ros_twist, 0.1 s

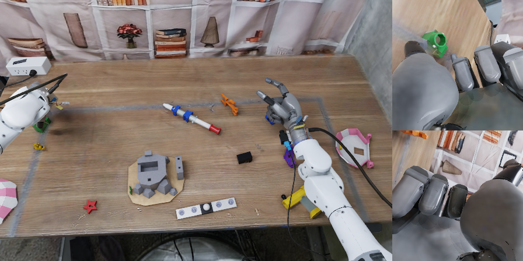R 659 -265 170, 52 85 10, -80 44 41, 95, tips -60 -111 232, -64 -227 231, -14 -138 140, 5 -143 133, 21 -150 124. L 684 484 70, -7 70 -71, 100 9 -1, 53, tips -71 138 223, -72 202 222, -32 150 130, -10 154 129, 2 168 110. Camera 34 -9 875, 57 -4 -82, -7 -100 0

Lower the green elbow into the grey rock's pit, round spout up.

right_twist: {linear: {x: 0.000, y: 0.000, z: 0.000}, angular: {x: 0.00, y: 0.00, z: 0.00}}
right_gripper: {position: 0.095}
right_thumb: {thumb_x: 0.000, thumb_y: 0.000, thumb_z: 0.000}
right_index: {index_x: 0.000, index_y: 0.000, index_z: 0.000}
right_middle: {middle_x: 0.000, middle_y: 0.000, middle_z: 0.000}
right_ring: {ring_x: 0.000, ring_y: 0.000, ring_z: 0.000}
right_little: {little_x: 0.000, little_y: 0.000, little_z: 0.000}
left_twist: {linear: {x: -0.008, y: 0.031, z: -0.029}, angular: {x: 0.00, y: 0.00, z: 0.00}}
left_gripper: {position: 0.052}
left_thumb: {thumb_x: 0.000, thumb_y: 0.000, thumb_z: 0.000}
left_index: {index_x: 0.000, index_y: 0.000, index_z: 0.000}
left_middle: {middle_x: 0.000, middle_y: 0.000, middle_z: 0.000}
left_ring: {ring_x: 0.000, ring_y: 0.000, ring_z: 0.000}
left_little: {little_x: 0.000, little_y: 0.000, little_z: 0.000}
